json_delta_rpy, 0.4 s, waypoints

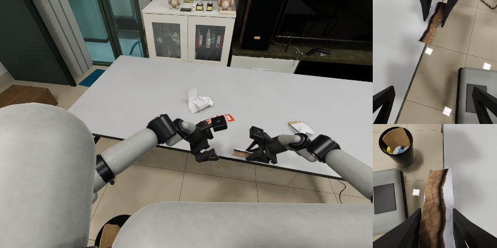R 458 -179 66, 13 65 -75, 98 -20 0, 34. L 441 -32 135, 8 -66 -75, -99 -12 -1, 89. Base. Camera 59 56 667, 68 1 -73, 1 -100 0

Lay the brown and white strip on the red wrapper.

{"right": {"position": {"x": -50.7, "y": 27.6, "z": 43.3}, "rotation": {"roll": 1.0, "pitch": 0.6, "yaw": 15.3}, "grip": 0.26}, "left": {"position": {"x": 0.1, "y": 0.1, "z": -0.1}}, "base": {"forward": -0.2, "left": -0.2, "turn_left": 0.0}}
